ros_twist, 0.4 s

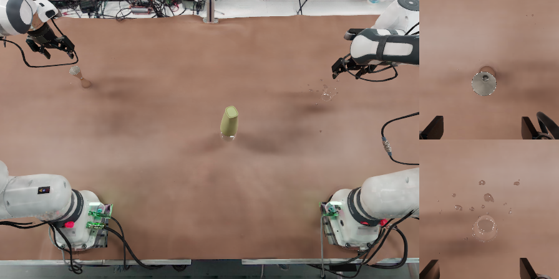R 495 -535 179, -1 1 -100, -2 -100 -1, 85. L 565 608 226, -1 2 -100, 2 -100 -2, 85. Camera -87 14 1043, 34 0 -94, 0 -100 0

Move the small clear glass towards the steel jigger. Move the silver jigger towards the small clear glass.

right_twist: {linear: {x: -0.002, y: 0.001, z: -0.046}, angular: {x: 0.01, y: 0.00, z: 0.01}}
right_gripper: {position: 0.085}
left_twist: {linear: {x: 0.001, y: 0.003, z: -0.038}, angular: {x: -0.01, y: 0.00, z: -0.02}}
left_gripper: {position: 0.085}
